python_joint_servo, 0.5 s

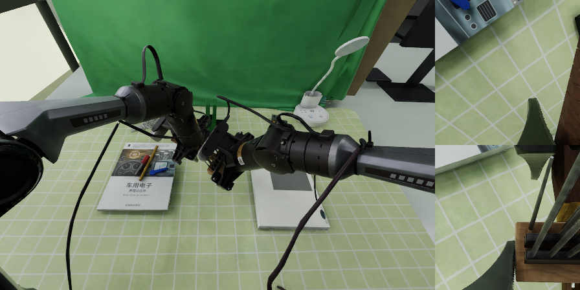R joints 47 100 -66 -16 27 -6, 322 8 109, 46 33 -82, 84 -46 29, 86. L joints -30 108 -81 0 51 -89, 370 82 93, 22 -18 -96, 83 -48 28, 41. Camera 13 38 515, 67 -2 -74, 1 -100 4
right.servo_j([0.826, 1.750, -1.152, -0.283, 0.465, -0.113])
right.gripper.move(0.086)
left.servo_j([-0.531, 1.880, -1.419, 0.002, 0.886, -1.554])
left.gripper.move(0.041)

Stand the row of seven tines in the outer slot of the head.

right.servo_j([0.816, 1.752, -1.127, -0.282, 0.525, -0.112])
right.gripper.move(0.045)
left.servo_j([-0.504, 1.885, -1.423, 0.032, 0.888, -1.557])
left.gripper.move(0.042)
